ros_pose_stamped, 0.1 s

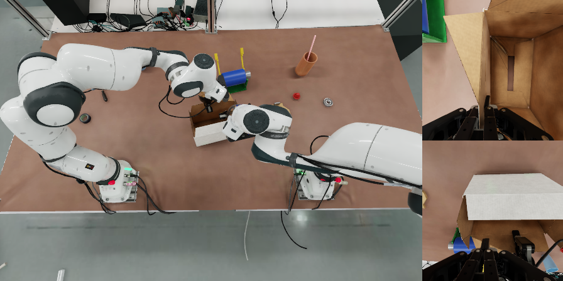R 234 -71 256, 49 12 -86, -23 97 0, 1. L 307 35 159, 0 -1 -100, -97 -23 0, 4. Camera -151 9 1051, 30 1 -95, -1 -100 -1
right_pose: {position: {x: 0.2342, y: -0.0707, z: 0.2561}, orientation: {x: -0.111, y: 0.959, z: 0.031, w: 0.260}}
right_gripper: {position: 0.0012}
left_pose: {position: {x: 0.3074, y: 0.0350, z: 0.1587}, orientation: {x: 0.784, y: -0.620, z: 0.005, w: 0.003}}
left_gripper: {position: 0.0035}

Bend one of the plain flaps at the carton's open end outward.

right_pose: {position: {x: 0.2314, y: -0.0771, z: 0.2182}, orientation: {x: -0.111, y: 0.960, z: 0.032, w: 0.256}}
right_gripper: {position: 0.0013}
left_pose: {position: {x: 0.3040, y: 0.0411, z: 0.1528}, orientation: {x: 0.784, y: -0.621, z: -0.003, w: -0.001}}
left_gripper: {position: 0.0004}
